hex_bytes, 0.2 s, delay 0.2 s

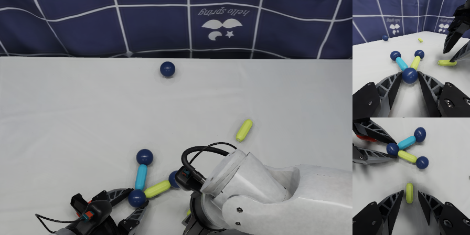R 47 774 221, -20 96 18, 63 -1 78, 34. L -78 797 255, 59 47 65, 74 0 -67, 34. Camera 815, 0 88 48, 100 0 0

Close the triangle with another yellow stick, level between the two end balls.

8028078457F980D7FE966800800800800800800C07
